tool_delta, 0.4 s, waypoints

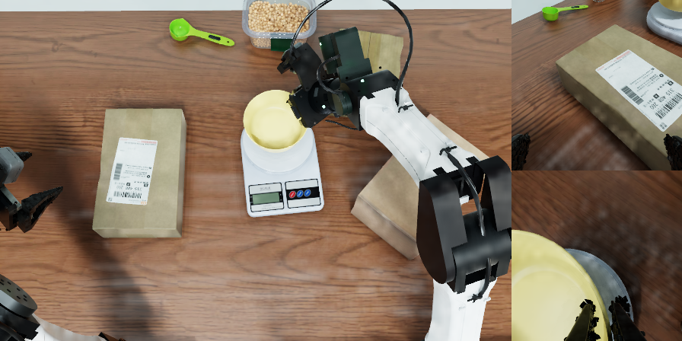R 60 817 440, -47 80 37, 75 14 65, 7. L -371 757 275, 60 47 64, 71 5 -70, 79. Camera 921, -2 94 35, 100 2 0

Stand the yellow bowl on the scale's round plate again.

R479502516504496503493 L500500500500500500501
